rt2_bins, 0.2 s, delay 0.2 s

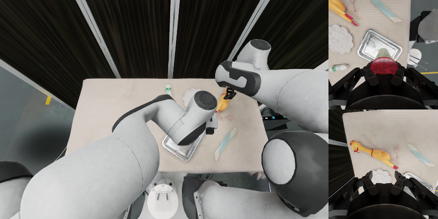R 532 -315 179, 0 -1 -100, -100 2 0, 72. L 290 -99 188, -2 1 -100, -100 2 2, 66. Camera 103 6 882, 40 2 -92, 5 -100 0

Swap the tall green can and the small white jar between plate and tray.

0 128 128 128 128 128 128 38 128 128 128 128 128 128 177
